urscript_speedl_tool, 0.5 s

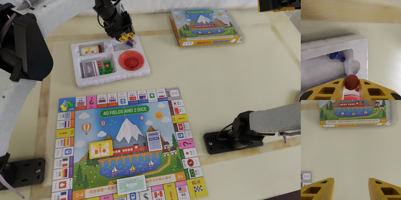R 342 257 418, -6 89 45, 99 -1 16, 37. L -41 492 526, 44 87 21, 86 -47 19, 15. Camera 558, 9 89 45, 100 -10 0

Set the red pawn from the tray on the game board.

speedl(in_tool([0.000, 0.000, 0.000, 0.00, 0.00, 0.00]), a=5) # right
rq_move(154) # right
speedl(in_tool([0.000, 0.000, 0.000, 0.00, 0.00, 0.00]), a=5) # left
rq_move(229) # left
